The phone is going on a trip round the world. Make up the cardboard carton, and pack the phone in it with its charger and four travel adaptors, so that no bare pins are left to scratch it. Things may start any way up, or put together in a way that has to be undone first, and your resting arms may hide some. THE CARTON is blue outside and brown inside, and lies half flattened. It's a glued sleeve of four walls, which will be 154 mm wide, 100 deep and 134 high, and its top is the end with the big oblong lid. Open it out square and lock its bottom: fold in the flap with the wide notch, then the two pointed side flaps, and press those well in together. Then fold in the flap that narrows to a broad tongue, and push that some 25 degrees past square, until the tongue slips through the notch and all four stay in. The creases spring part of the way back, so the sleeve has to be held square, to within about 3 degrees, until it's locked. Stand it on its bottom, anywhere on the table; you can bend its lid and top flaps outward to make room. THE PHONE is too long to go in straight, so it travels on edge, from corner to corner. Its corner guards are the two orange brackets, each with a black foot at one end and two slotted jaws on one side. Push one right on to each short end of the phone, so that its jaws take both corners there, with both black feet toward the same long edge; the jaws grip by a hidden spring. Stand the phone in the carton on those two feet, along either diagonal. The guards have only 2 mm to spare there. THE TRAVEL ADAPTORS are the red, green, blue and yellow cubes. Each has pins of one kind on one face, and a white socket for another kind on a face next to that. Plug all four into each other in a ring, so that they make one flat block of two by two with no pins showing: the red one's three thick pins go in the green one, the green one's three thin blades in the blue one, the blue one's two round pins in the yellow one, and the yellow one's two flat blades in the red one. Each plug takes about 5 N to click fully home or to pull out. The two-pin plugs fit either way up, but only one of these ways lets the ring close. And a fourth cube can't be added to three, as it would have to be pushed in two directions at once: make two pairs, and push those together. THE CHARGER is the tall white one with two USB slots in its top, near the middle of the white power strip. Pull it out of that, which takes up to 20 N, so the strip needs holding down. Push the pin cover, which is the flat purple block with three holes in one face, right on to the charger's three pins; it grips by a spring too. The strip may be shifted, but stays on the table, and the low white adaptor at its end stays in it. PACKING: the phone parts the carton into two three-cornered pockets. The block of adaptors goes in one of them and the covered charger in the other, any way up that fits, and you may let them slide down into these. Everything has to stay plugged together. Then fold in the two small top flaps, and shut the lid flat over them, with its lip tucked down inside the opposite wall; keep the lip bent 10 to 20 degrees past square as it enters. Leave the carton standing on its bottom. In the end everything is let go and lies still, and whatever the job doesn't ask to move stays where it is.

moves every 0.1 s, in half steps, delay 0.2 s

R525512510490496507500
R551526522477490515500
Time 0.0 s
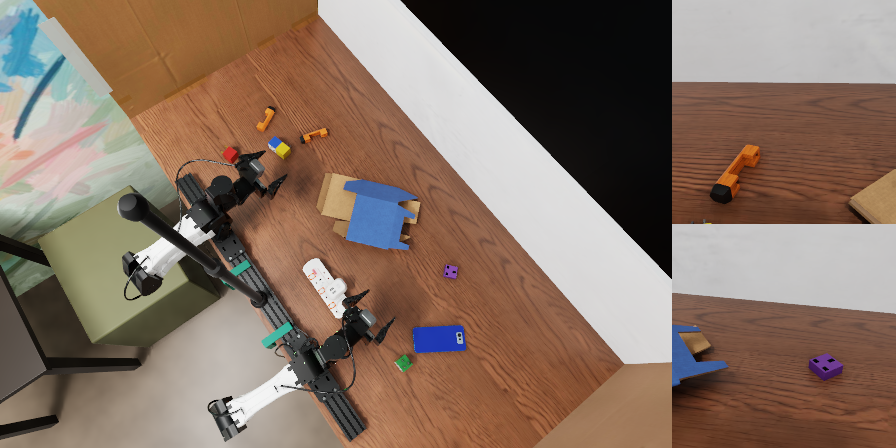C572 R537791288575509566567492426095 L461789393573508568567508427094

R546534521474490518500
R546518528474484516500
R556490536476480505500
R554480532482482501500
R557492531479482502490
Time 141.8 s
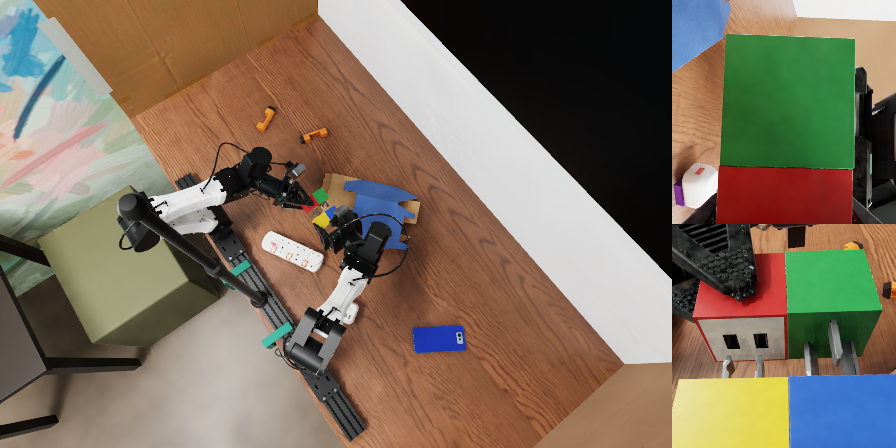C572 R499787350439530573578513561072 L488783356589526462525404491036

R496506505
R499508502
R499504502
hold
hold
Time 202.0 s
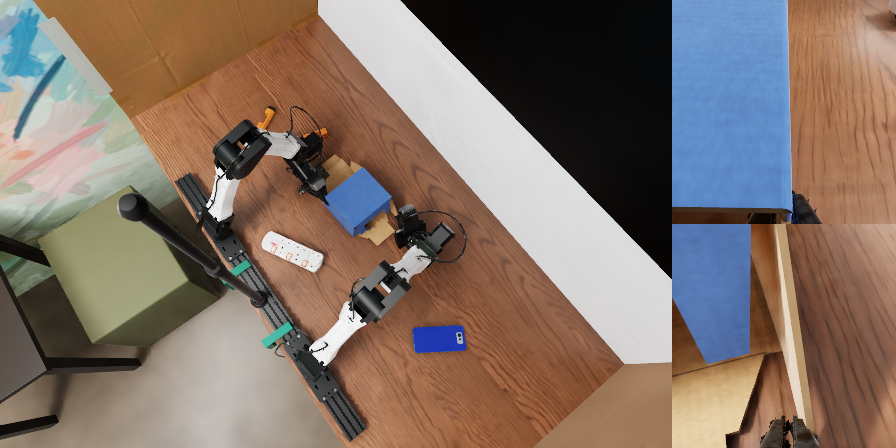C572 R556829363464552577591500542000 L501818371561534428424501436002

R479498495495484496500 L496506492
R461498489489470492500 L496506492
R455496490490456483500 L496506492
R456498493495450476500 L496506492
R452506498497448473500 L496506492
R452512498496448472500 L496506492
R458520504497454473500 L496506492
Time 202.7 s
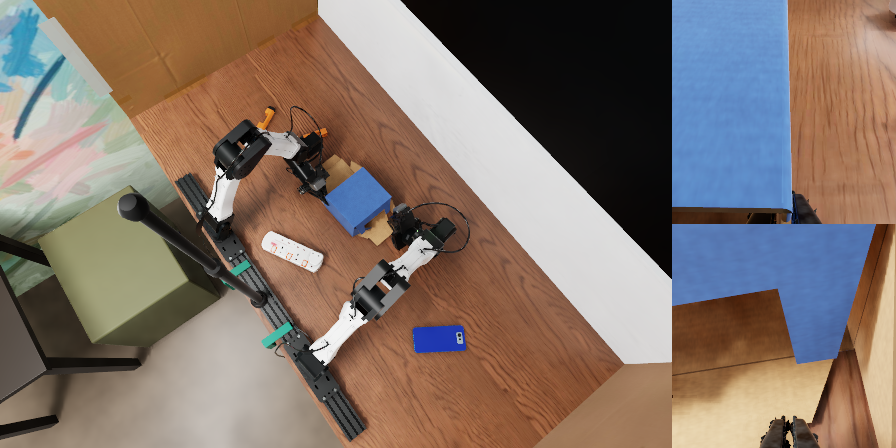C572 R549826359449559563581508558000 L501818371561534428424501436002

R465524507499460474500 L496506492
R474524506498470479500 L496506492
R476524502495476484500 L496506492
R479522502495482486500 L496506492
R477522501494484488500 L496506492
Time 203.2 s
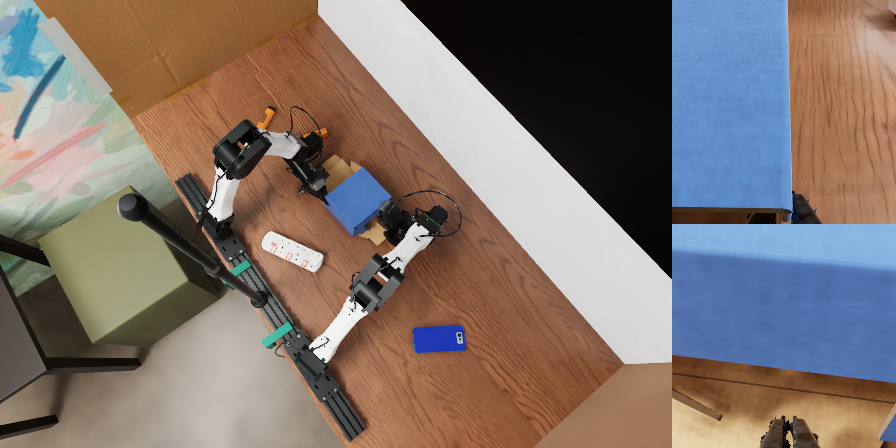C572 R541827360442566548564501577000 L501818371561534428424501436002

R478520499493486493500 L496506492
R478518499495490494500 L496506492
R480520498496494495500 L496506492
R480518493495496496500 L496506492
R480516490494496498500 L496506492
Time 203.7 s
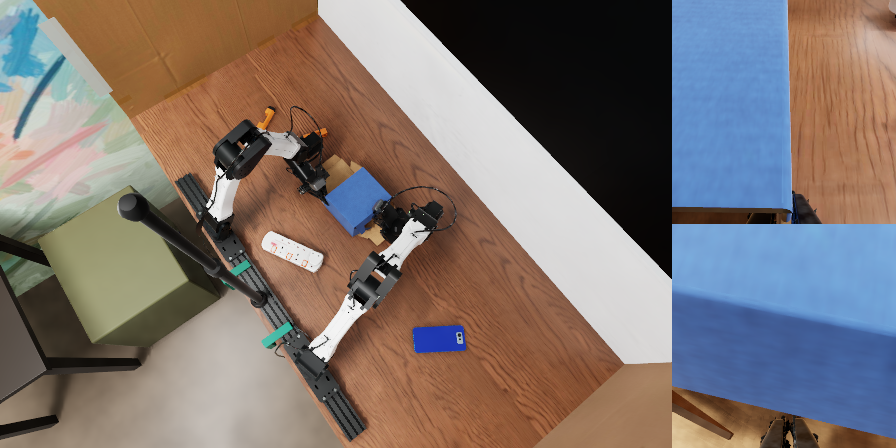C572 R538828360441569543558499581000 L501818371561534428424501436002

R485508494495496496500 L496506492
R488504496 L496506492
R488504496 L496506492
R487504498 L496506492
R487504498 L496506492
R490502497 L496506492
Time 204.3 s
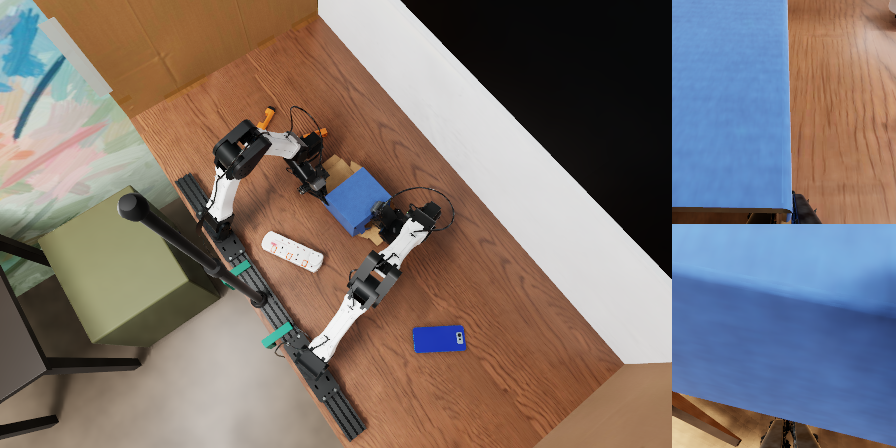C572 R537830360441570541558501582000 L501818371561534428424501436002

R496496499 L496506492
R502490501 L496506492
R503488502 L496506492
R503488502 L496506492
R502488501 L496506492
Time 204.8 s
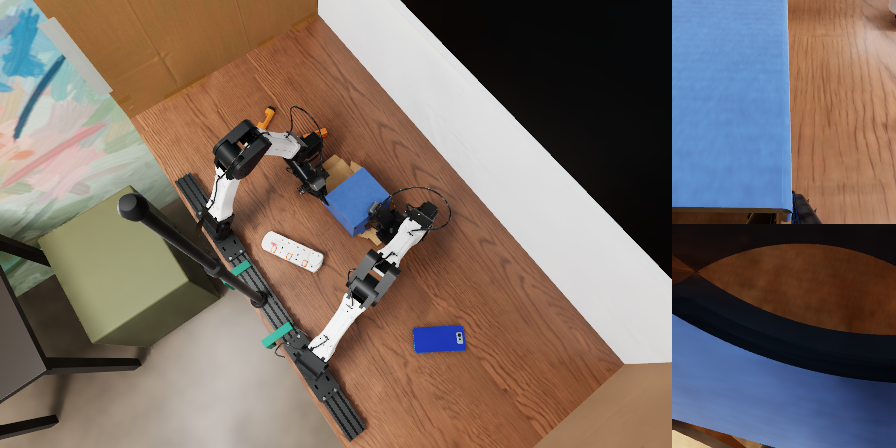C572 R536832359441571538557503582000 L501818371561534428424501436002

R502490501 L496506492
R502492501 L496506492
L496506492
L496506492
L496506492
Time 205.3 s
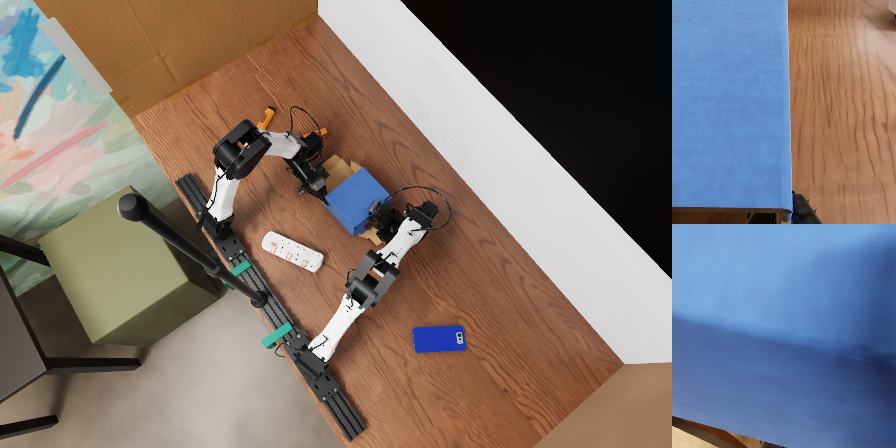C572 R536830359442571539556501583000 L501818371561534428424501436002

R494500495 L496506492
R487502491 L496506492
R489500485 L496506492
R494498481 L496506492
R500498480 L496506492
R504500478 L496506492
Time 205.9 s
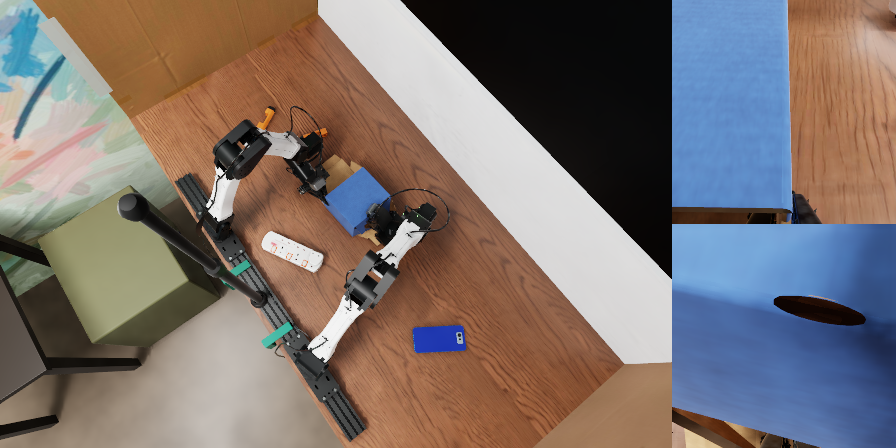C572 R534831357442571539556501583000 L501818371561534428424501436002

R508500476 L496506492
R513500472 L496506492
R514500471 L496506492
R511500471 L496506492
R508500471 L496506492
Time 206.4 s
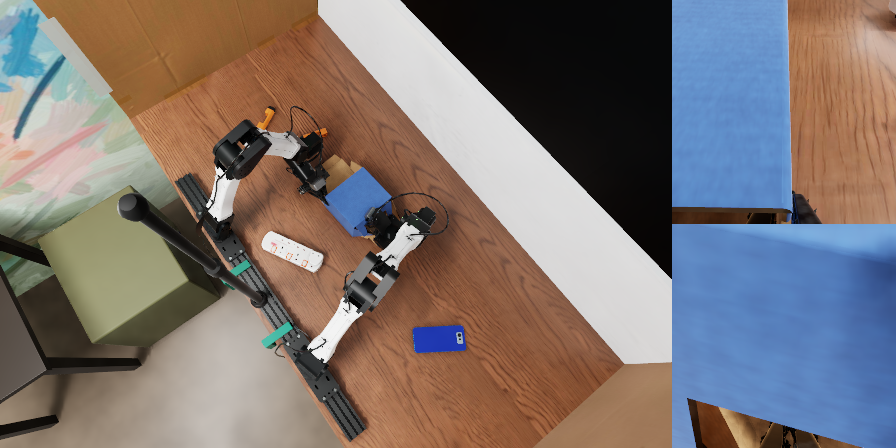C572 R533830354441571538556501583000 L501818371561534428424501436002

R508500471 L496506492
R508500471 L496506492
R507500473 L496506492
R504500474 L496506492
R503500472 L496506492
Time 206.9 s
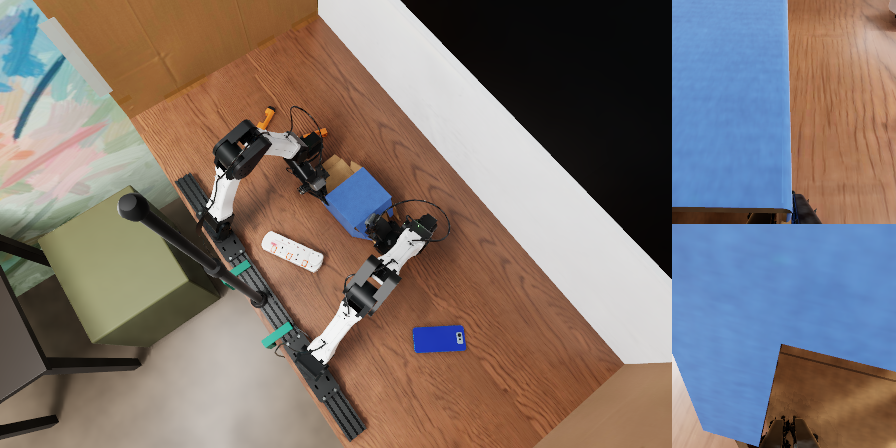C572 R533830349441571538556501583000 L501818371561534428424501436002

R500502473 L496506492
R502502474 L496506492
R502504480 L496506492
R503504482 L496506492
R501504481500504500500 L496506492
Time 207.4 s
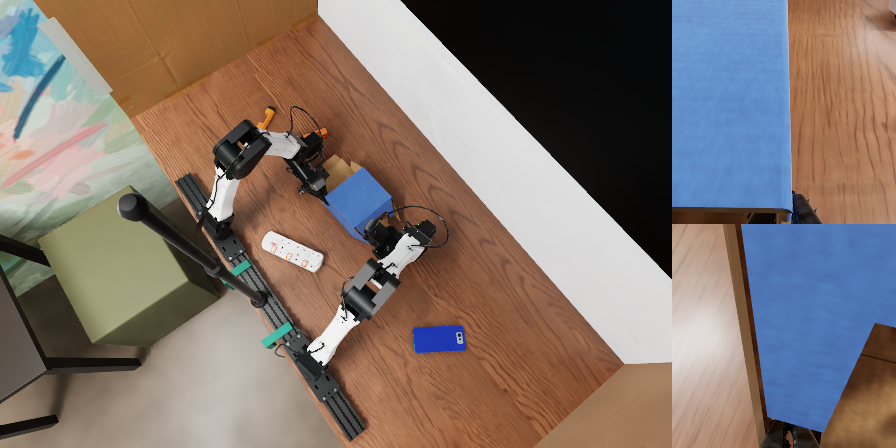C572 R532829344441571539555501583000 L501818371561534428424501436002

R499504482 L496506492
R500502483 L496506492
R501502486 L496506492
R504502488 L496506492
R507502490 L496506492
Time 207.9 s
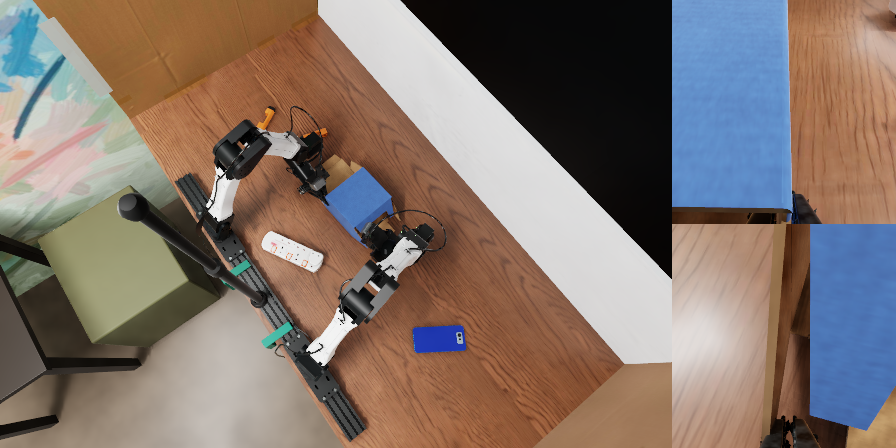C572 R530829342441571539555500583000 L501818371561534428424501436002

R507504493 L496506492
R507504493 L496506492
R507504493 L496506492
R507504493 L496506492
R506502495 L496506492
R502502497 L496506492
L496506492
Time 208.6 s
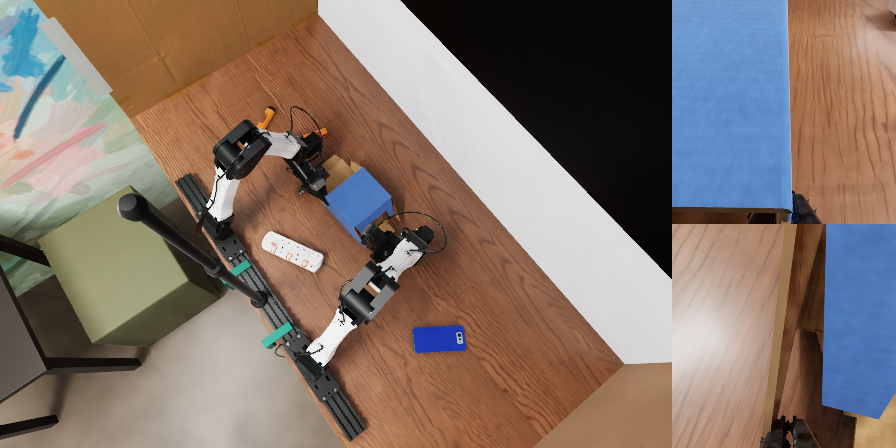C572 R531829341441571540556500583000 L501818371561534428424501436002

L496506492
L496506492
L496506492
L496506492
R512484494504508508500 L496506492
R522470486509516514500 L496506492
R522452496516526519500 L496506492
R511438508522530524500 L496506492
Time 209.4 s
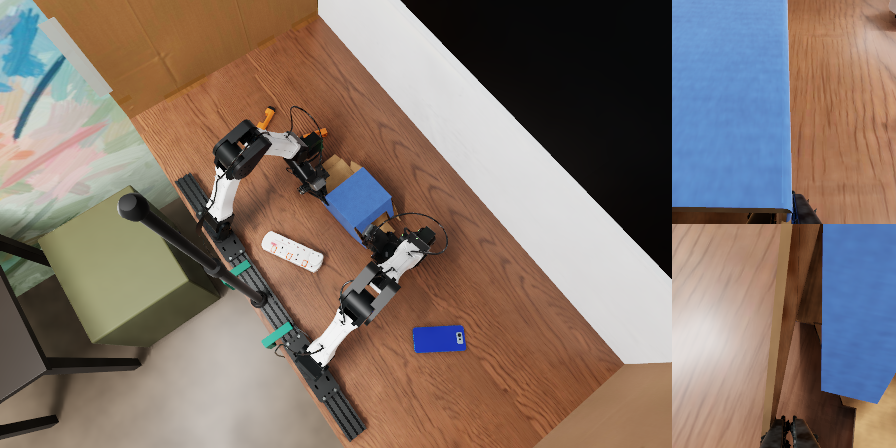C572 R532829340442570541558500581000 L501818371561534428424501436002

R496430526524532528500 L496506492
R487428532524534532500 L496506492
R473452534513524529500 L496506492
R461476536504514525500 L496506492
R457500535498506520500 L496506492
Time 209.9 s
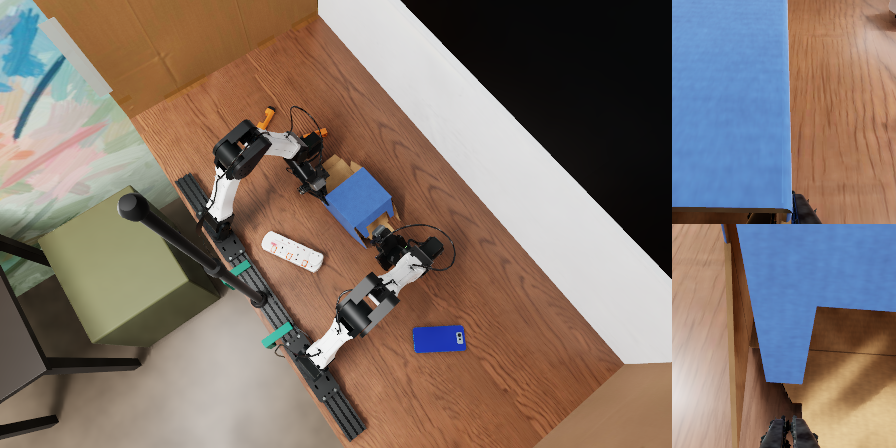C572 R536820342446559560571494570000 L501818371561534428424501436002

R450514535495500516500 L496506492
R451516536495500514500 L496506492
R454516536496500512500 L496506492
R454514536496500512500 L496506492
R453510535495498511500 L496506492
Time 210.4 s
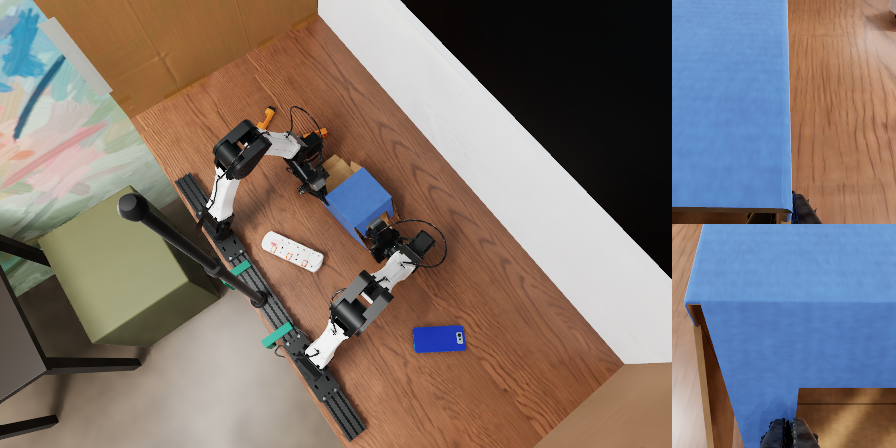C572 R531819349447553566576495565000 L501818371561534428424501436002

R458508524492498511500 L496506492
R467508515493498510500 L496506492
R471506509496496509500 L496506492
R471506509497494508500 L496506492
R491494489498494506500 L496506492
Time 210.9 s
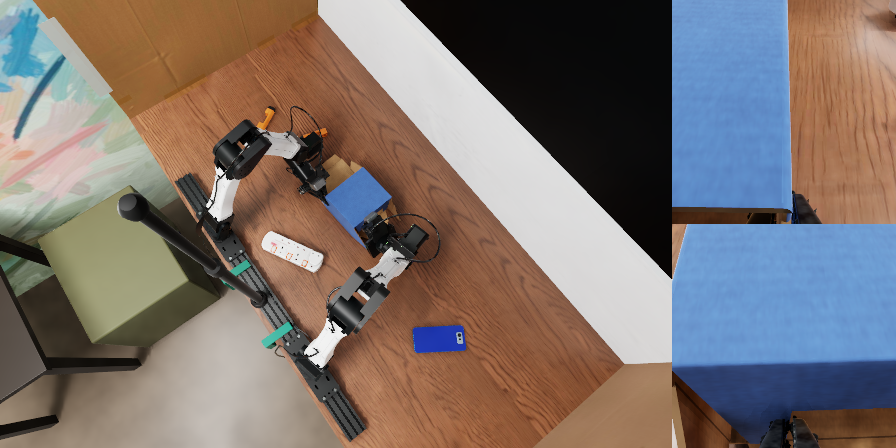C572 R528820353447553567578498563000 L501818371561534428424501436002

R508482469498494506500 L496506492
R527468456502496504500 L496506492
R555450458512496494500 L496506492
R537460455515498489500 L496506492
R506474457518496486500 L496506492
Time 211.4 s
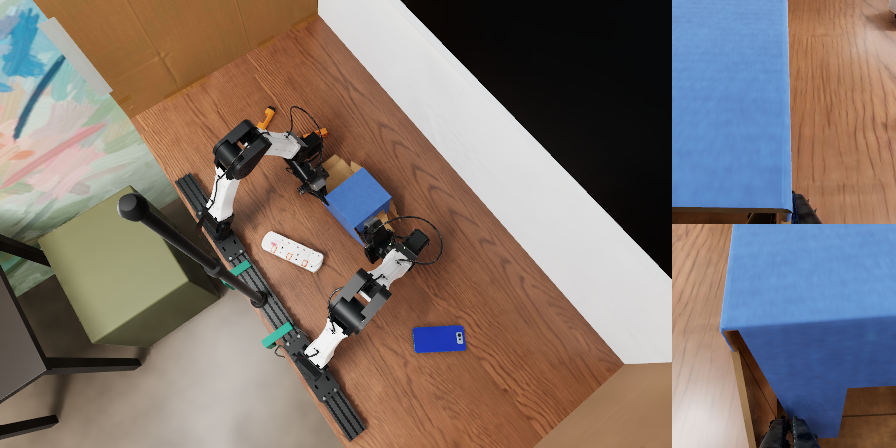C572 R526820347443553562577508564000 L501818371561534428423501436002

R486488468513494492500 L496506492
R480504473508496496500 L496506492
R480514476507498497500 L496506492
R480514473 L496506492
R484508478 L496506492
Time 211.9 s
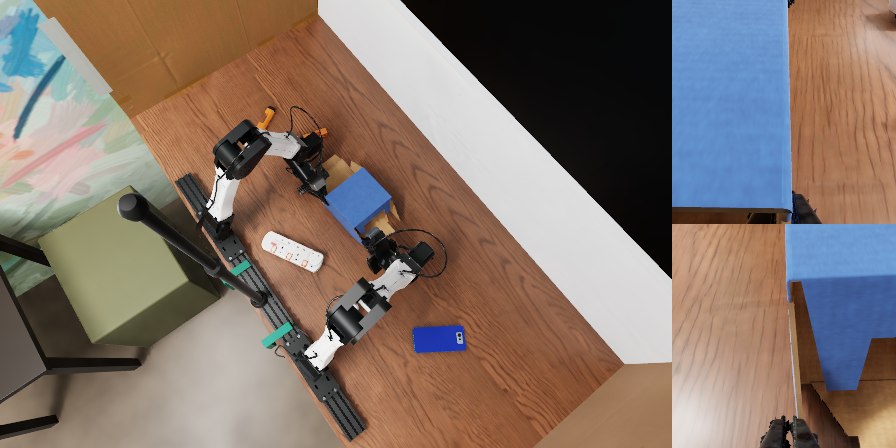C572 R527817339444553564576503565000 L501818371561534428423501436002

R492500487 L496506492
R498502496 L496506492
R502506501 L496506492
R500510503 L496506492
R496514502 L496506492
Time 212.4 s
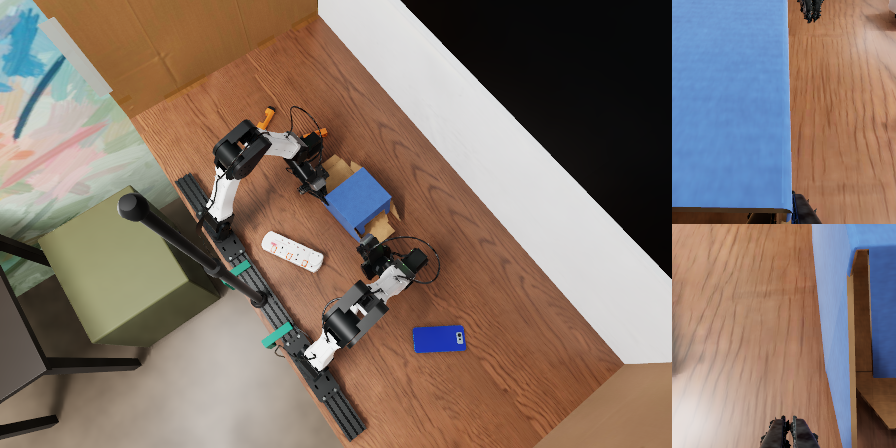C572 R524820335444553564576501565000 L501818371561534428423501436002

R495518504 L496506492
R493520503 L496506492
R494518501498500506500 L496506492
R491516499497498508500 L496506492
R491516499497498508500 L496506492
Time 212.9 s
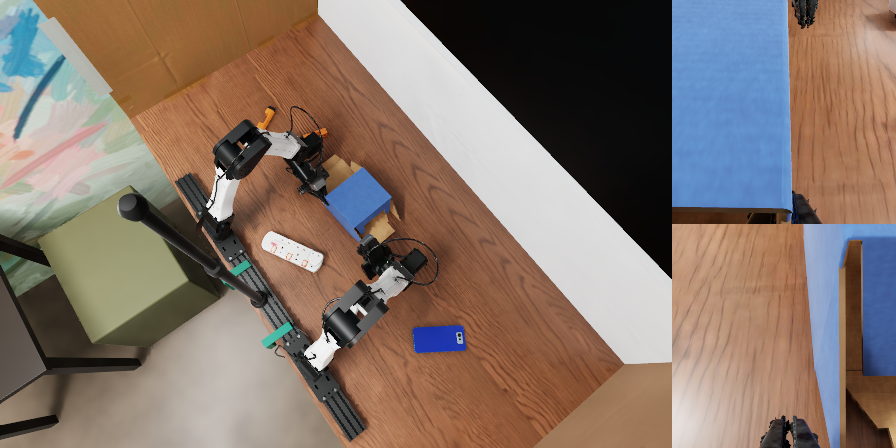C572 R525821336446552566576497564000 L501818371561534428423501436002

R493514500497498508500 L496506492
R493516500497498508500 L496506492
R493514500497498508500 L496506492
R494512501 L496506492
R497506500 L496506492
L496506492
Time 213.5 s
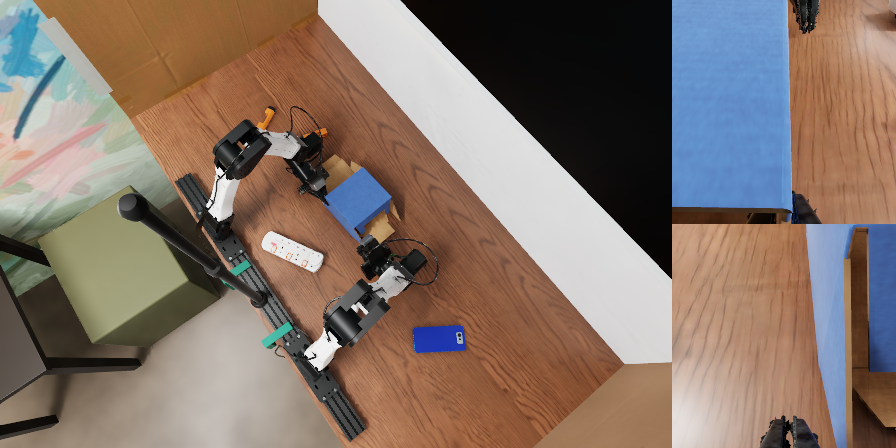C572 R524822336445552566576500564000 L501818371561534428423501436002

R502498504 L496506492
R504498505 L496506492
R502498504 L496506492
L496506492
L496506492
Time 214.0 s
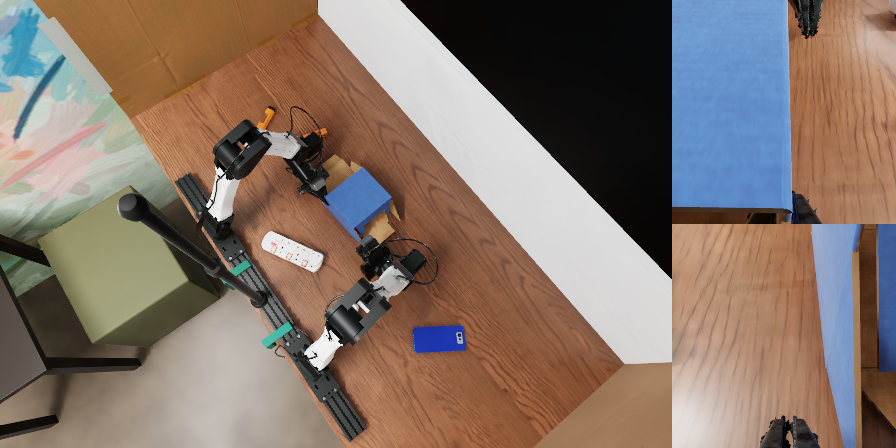C572 R524823336444551565576501565000 L501818371561534428423501436002

L496506492
R498520506 L496506492
R495538511 L496506492
R493536507 L496506492
R490524497494504505500 L496506492
R508510506495504504500 L496506492
R524506515495504504500 L496506492
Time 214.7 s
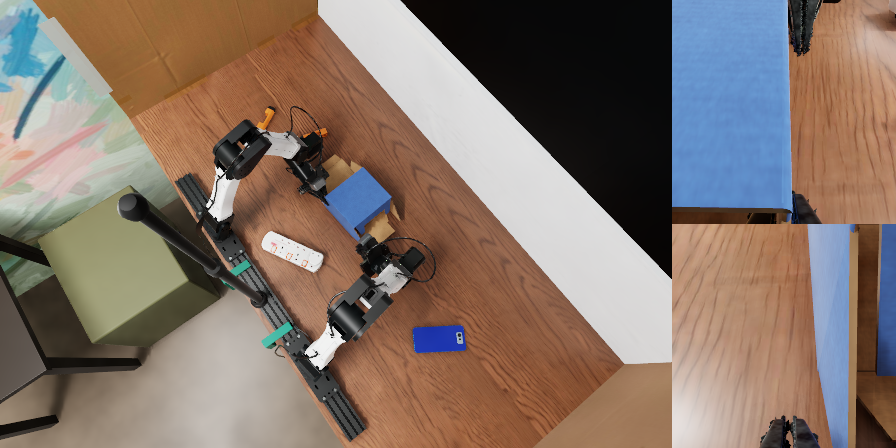C572 R524827338444551565575498566000 L501818371561534428423501436002

R535504530495504504500 L496506492
R538500540 L496506492
R529500546 L496506492
R517502552 L496506492
R502502551 L496506492
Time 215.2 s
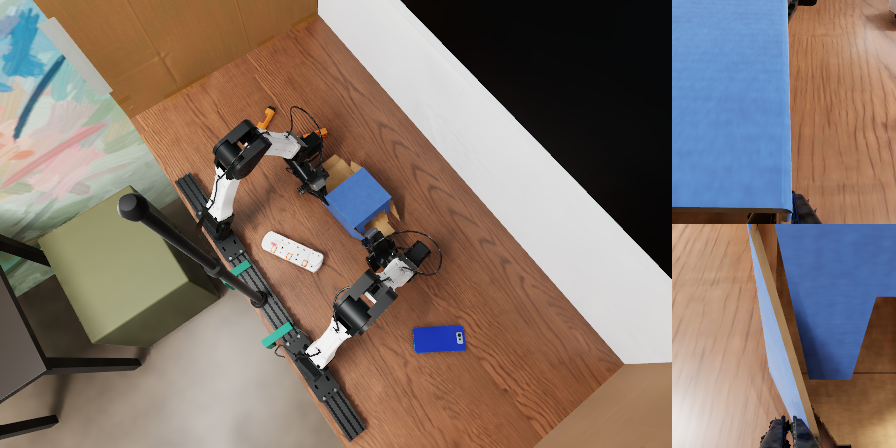C572 R529827344444551566576499565000 L501818371561534428423501436002

R494502553 L496506492
R496502536 L496506492
R499502519 L496506492
R520494500 L496506492
R538486488 L496506492
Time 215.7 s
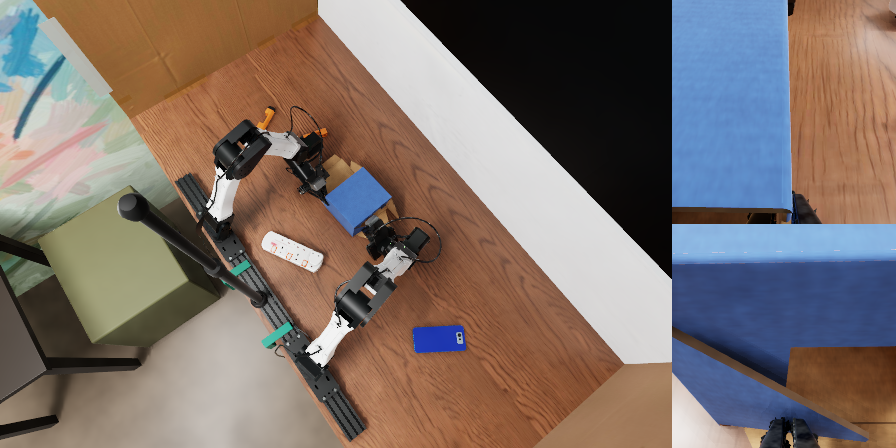C572 R529827353443551565576500566000 L501818371561534428424501436002

R561474477 L496506492
R581468467505502494500 L496506492
R578472468507502493500 L496506492
R577482496509504491500 L496506492
R575490522507504493500 L496506492
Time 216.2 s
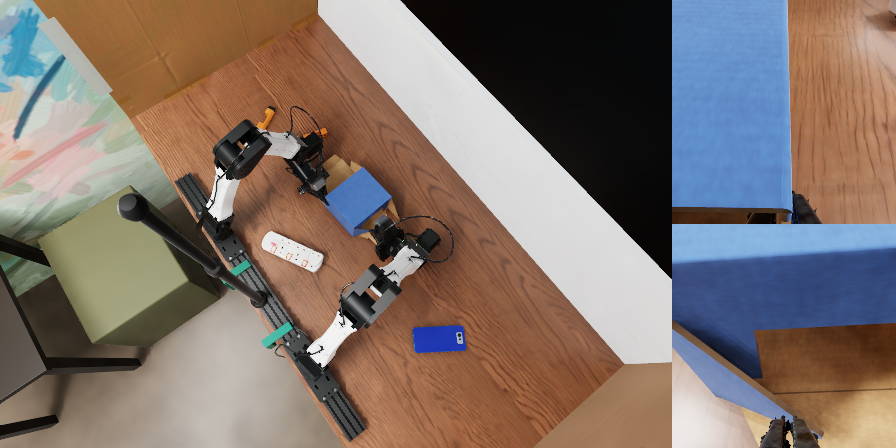C572 R534823350442552563576506565000 L501818371561534428424501436002

R565496530504506495500 L496506492
R567496531501508498500 L496506492
R573494533499512502500 L496506492
R570496529499512502500 L496506492
R570502533498512503500 L496506492
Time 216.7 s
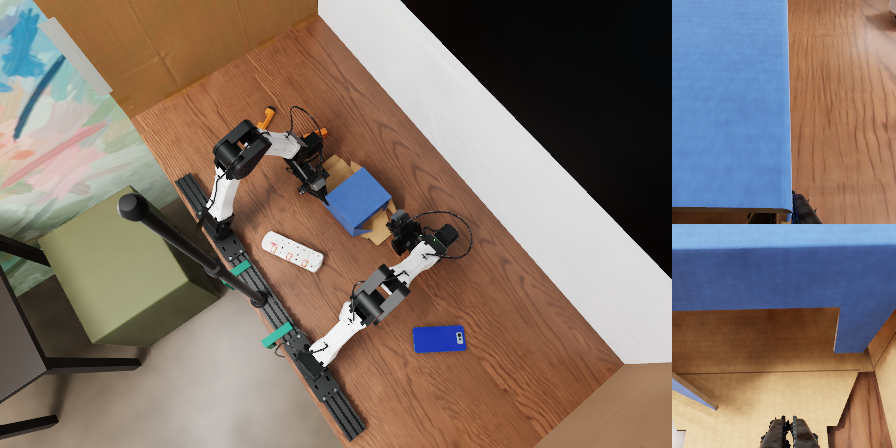C572 R549819356446551567577498564000 L501818371561534428424501436002

R569506540496512505500 L496506492
R560510536495512504500 L496506492
R537530534495510504500 L496506492
R520546537495508504500 L496506492
R506554529494506505500 L496506492
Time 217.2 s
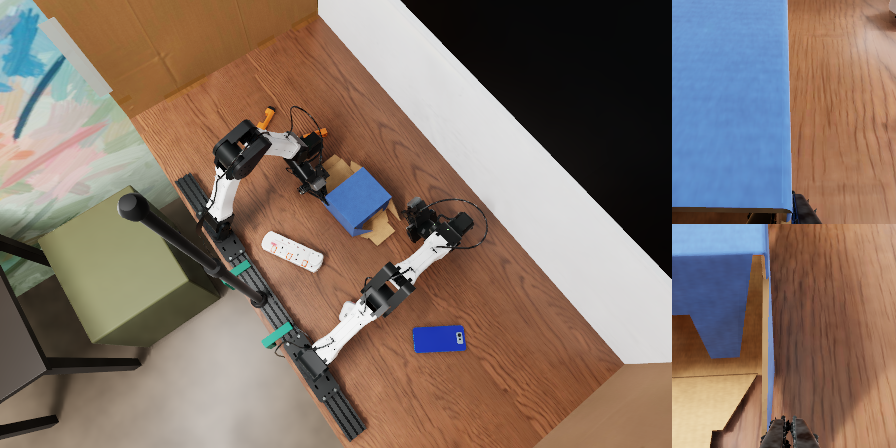C572 R561819365449551570580497560000 L501818371561534428424501436002

R492556524494504505500 L496506492
R491536513495504504500 L496506492
R496520505493504503500 L496506492
R484516481491504506500 L496506492
R471512469492504504500 L496506492
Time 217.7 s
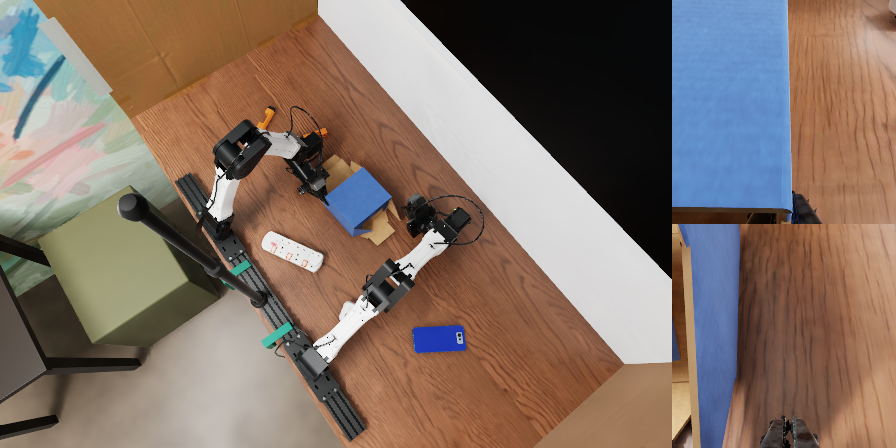C572 R562826371450550571580496560000 L501818371561534428424501436002

R457504461493502503500 L496506492
R455468467 L496506492
R455450484503498492500 L496506492
R446456496502498494500 L496506492
R445468507 L496506492
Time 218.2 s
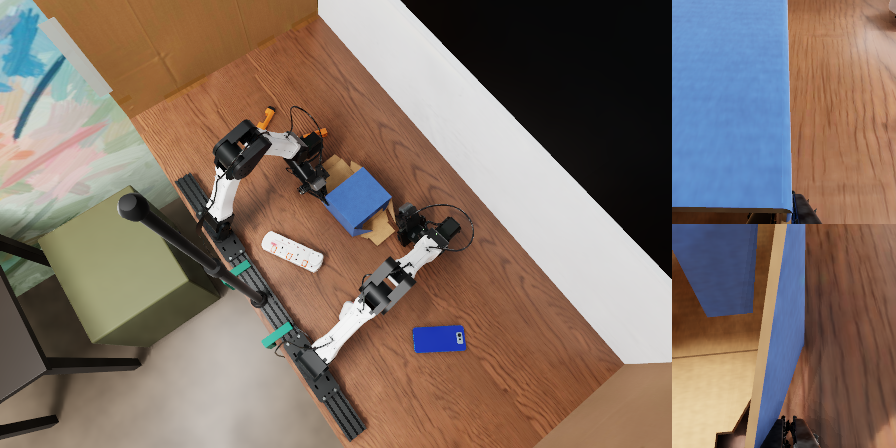C572 R554833365448551569580503559000 L501818371561534428424501436002

R446474513498498499500 L496506492
R465474511 L496506492
R479474505 L496506492
R494472488498502499514 L496506492
R504468474498502499513 L496506492
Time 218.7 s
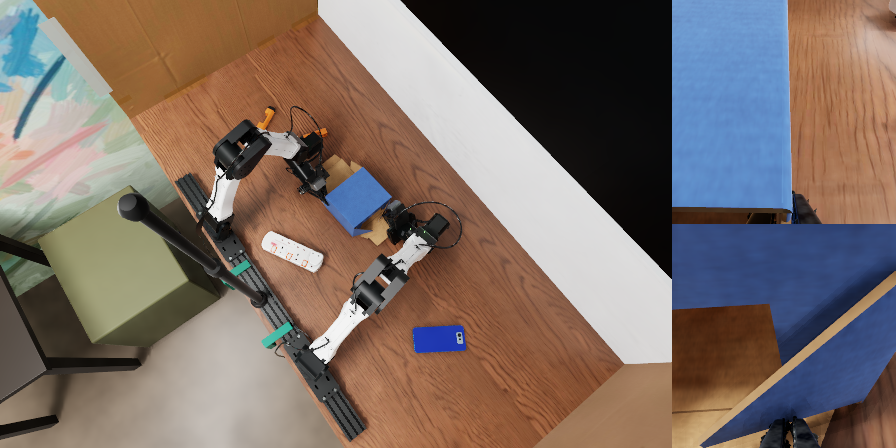C572 R546831366447551568579501561000 L501818371561534428424501436002

R515464452500500497534 L496506492
R528460434504500495525 L496506492
R533458430509500491530 L496506492
R527460436510500490518 L496506492
R505464452509496491519 L496506492
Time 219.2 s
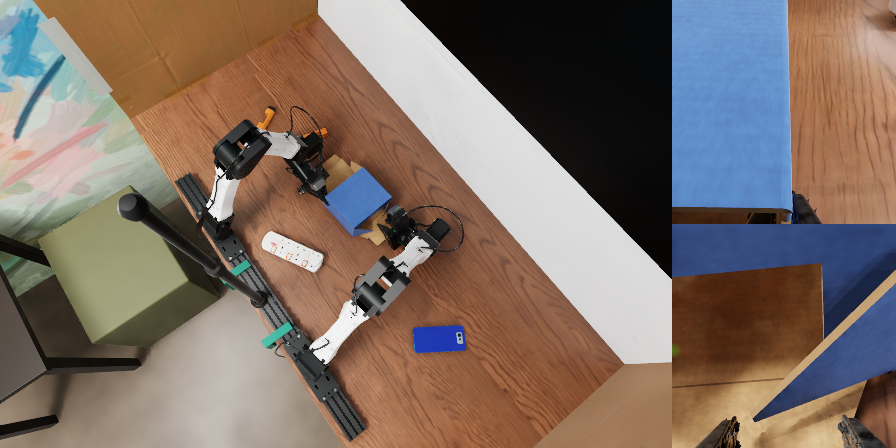C572 R546831360445552565578506562042 L501818371561534428424501436002

R487468463509494491511 L496506492
R477470481507496493511 L496506492
R474472491505498494506 L496506492
R472470512505500494500 L496506492
R468472527504500495500 L496506492
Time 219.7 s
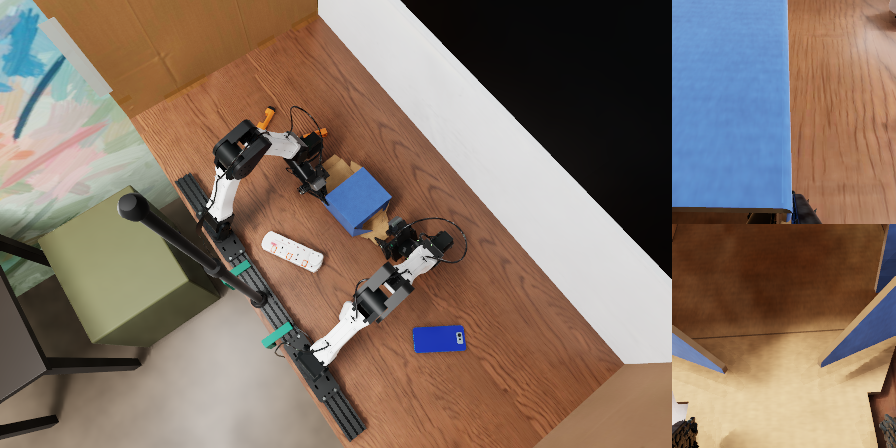C572 R545830352444552565577504564070 L501818371561534428424501436002

R460474535 L496506492
R463476535 L496506492
R464476533 L496506492
R465476534497506500500 L496506492
R461476533 L496506492
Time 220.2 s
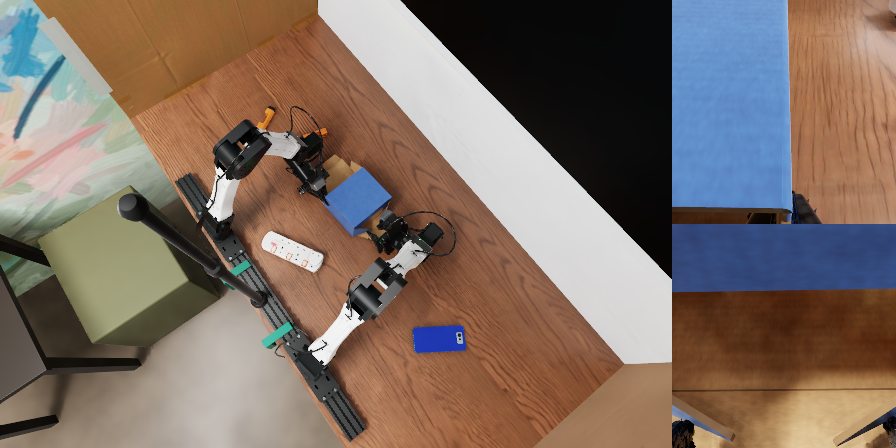C572 R540830358444551565576500566071 L501818371561534428424501436002

R459476532 L496506492
R469474519 L496506492
R477474511 L496506492
R494472491 L496506492
R510470475 L496506492
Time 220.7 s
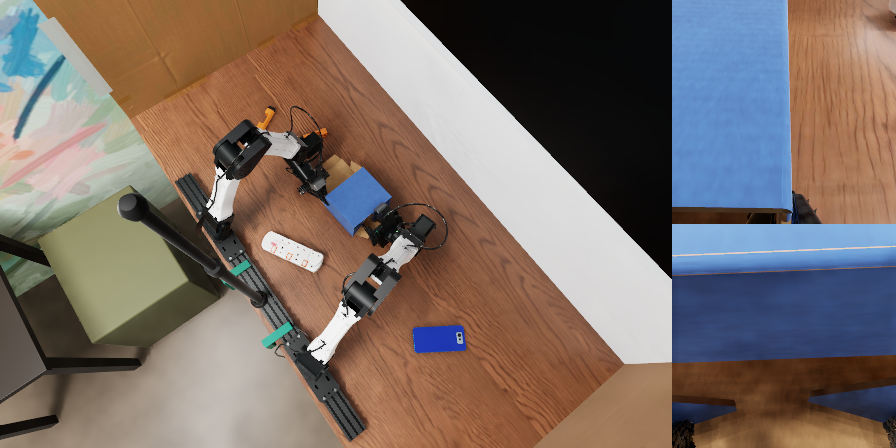C572 R536831364445552566577501563071 L501818371561534428424501436002

R528468454 L496506492
R546462447508500496500 L496506492
R561458450513502489500 L496506492
R560456462514502488500 L496506492
R548460471514500488500 L496506492
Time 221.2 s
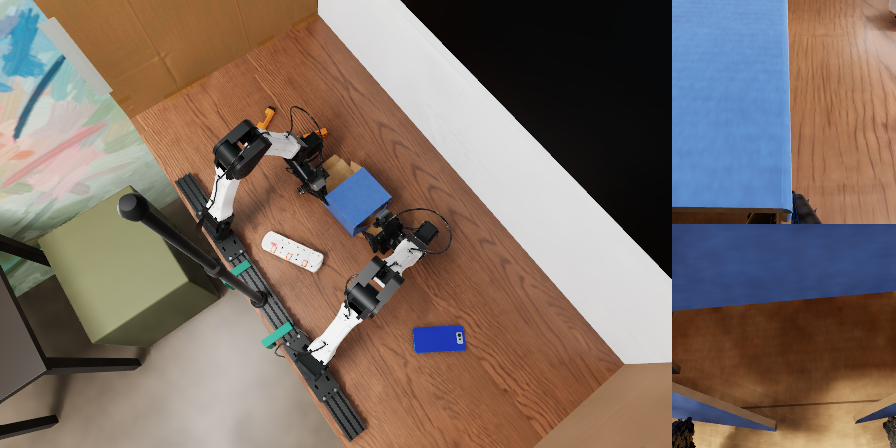C572 R537831356443553563577508563071 L501818371561534428424501436002

R539462477513498489500 L496506492
R535468479510500490500 L496506492
R533474482510500490500 L496506492
R530478482507502493500 L496506492
R527480483507502493500 L496506492
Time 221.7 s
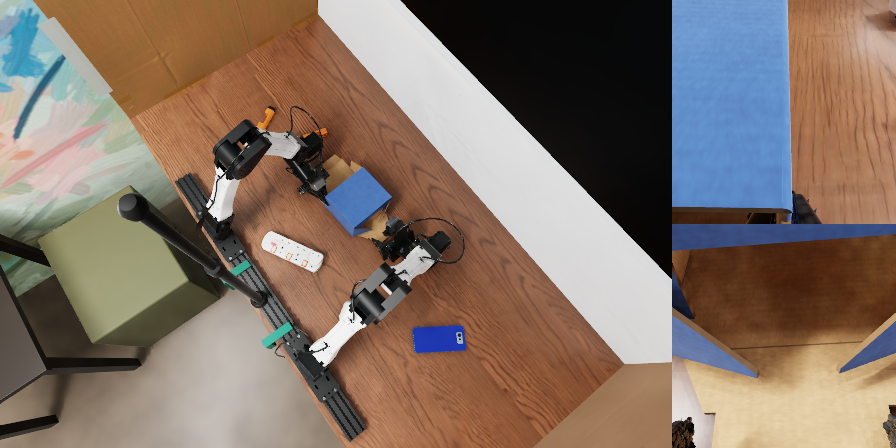C572 R543828351443552564577505564071 L501818371561534428424501436002

R527482483505502494500 L496506492
R523484485504502495500 L496506492
R524484488504502495500 L496506492
R521488488 L496506492
R518492489 L496506492
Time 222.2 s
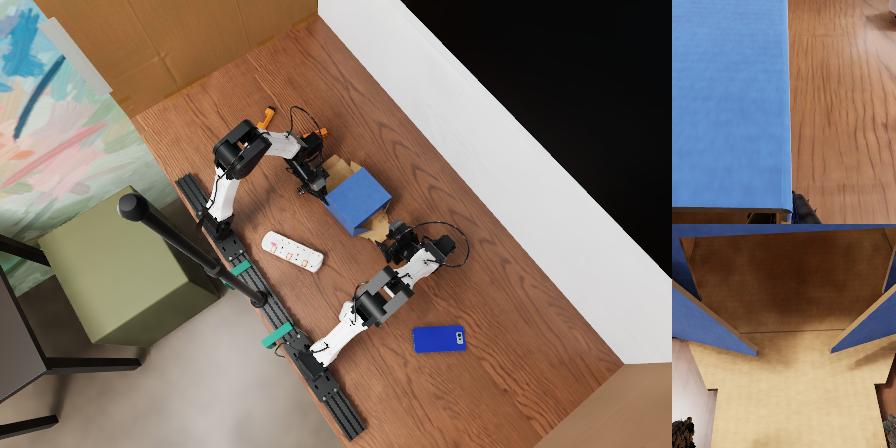C572 R546826348444551565576502565071 L501818371561534428424501436002

R516494492 L496506492
R514494491 L496506492
R513494492 L496506492
R513494492 L496506492
R512494494 L496506492
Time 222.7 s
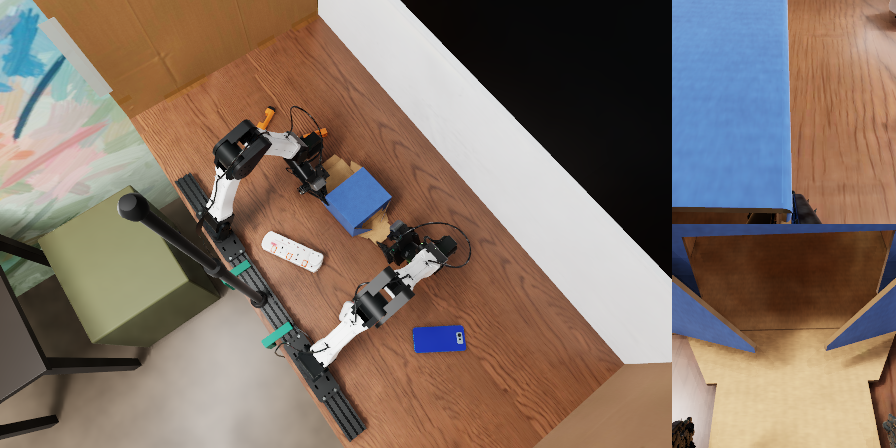C572 R547826348444551565576501565071 L501818371561534428424501436002

R508494496 L496506492
R503496500 L496506492
R502496501 L496506492
R500496500 L496506492
R502496501 L496506492
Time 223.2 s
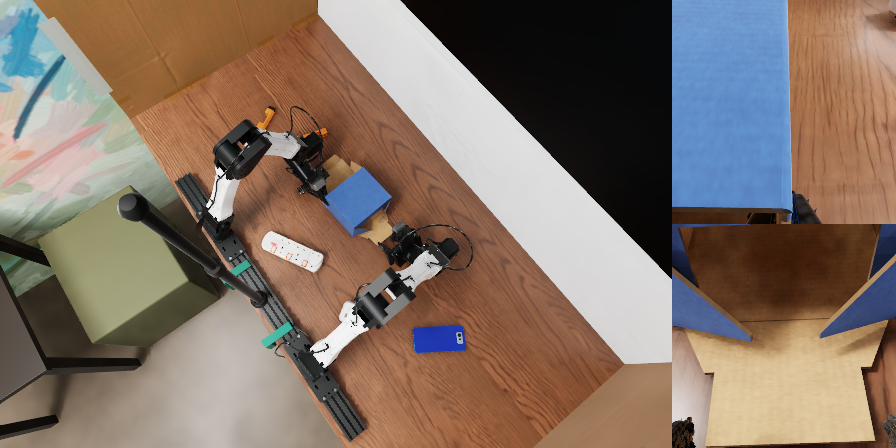C572 R548826347445551566577501564071 L501818371561534428424501436002

R500496500 L496506492
R500496500 L496506492
R500496500 L496506492
R500496500 L496506492
R500496500 L496506492
R500496500 L496506492
R519496477501498498460 L496506492
R540498455500498500460 L496506492
R540516465504498495480 L496506492
R527550483505496494500 L496506492
R496578495499494502500 L496506492
R487584501496494505500 L496506492
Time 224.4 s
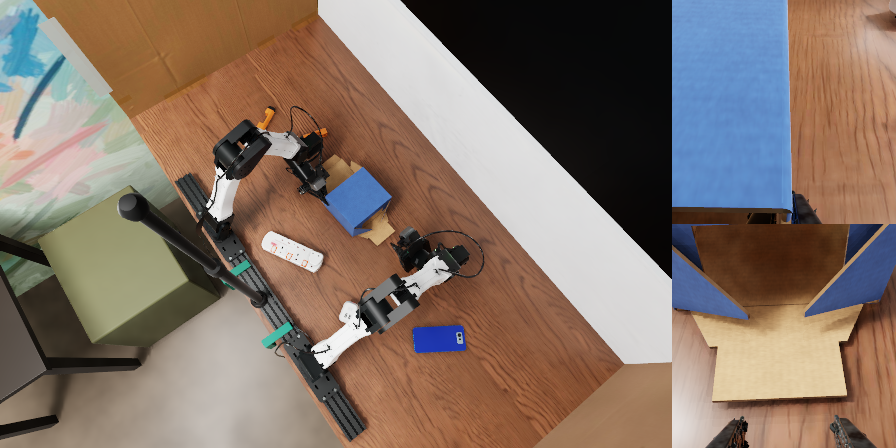C572 R554822342447551567578499563031 L501818371561534428424501436002

R487564501496496505500 L496506492
R484548498495496506500 L496506492
R484540498494496505500 L496506492
R484540498494496505500 L496506492
R478544506494498508500 L496506492
